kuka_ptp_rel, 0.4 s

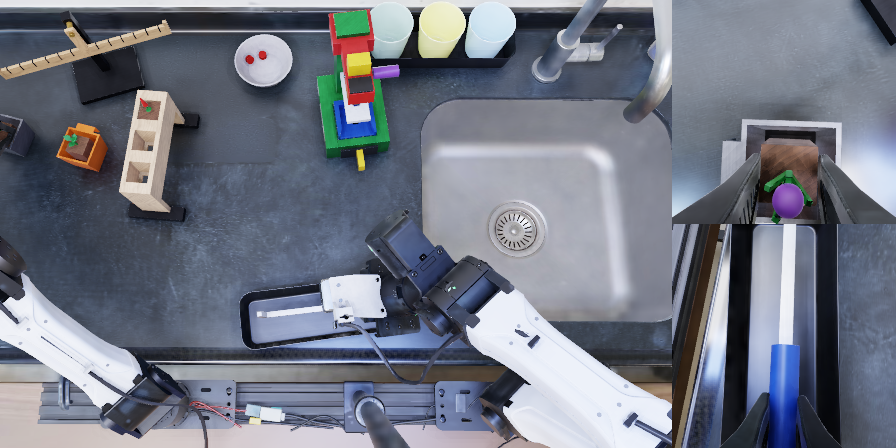R joints 43 68 41 -42 -21 -52, 142 -33 82, -3 47 -88, 99 12 3, 16. L joints 44 130 106 -47 27 55, 419 546 52, 49 -13 -86, -25 -97 0, 33. Camera 60 0 885, 24 0 -97, 1 -100 0

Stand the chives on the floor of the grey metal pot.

R: PTP_REL {A1 -0.10, A2 1.23, A3 -2.10, A4 4.86, A5 -0.40, A6 -0.59}
R: GRIP(0.0)
L: PTP_REL {A1 0.00, A2 -0.11, A3 0.55, A4 -0.97, A5 0.06, A6 -0.01}
L: GRIP(34.2)
